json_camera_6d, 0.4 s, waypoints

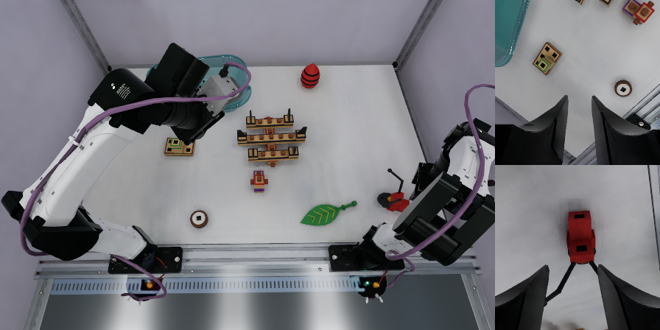R 469 70 829, 20 52 83, -38 82 -43, 51. L -113 -79 675, 31 -3 95, 58 80 -16, 25. Camera 872, -1 -48 -88
{"right": {"position": [0.469, 0.070, 0.829], "rotation": [0.901, 0.230, -0.369, -0.384, 0.820, -0.425], "gripper": 0.051}, "left": {"position": [-0.113, -0.079, 0.675], "rotation": [0.755, -0.600, -0.263, 0.578, 0.799, -0.163], "gripper": 0.025}}

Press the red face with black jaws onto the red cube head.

{"right": {"position": [0.465, 0.082, 0.840], "rotation": [0.915, 0.200, -0.350, -0.349, 0.828, -0.439], "gripper": 0.052}, "left": {"position": [-0.112, -0.080, 0.675], "rotation": [0.755, -0.600, -0.263, 0.578, 0.799, -0.163], "gripper": 0.026}}
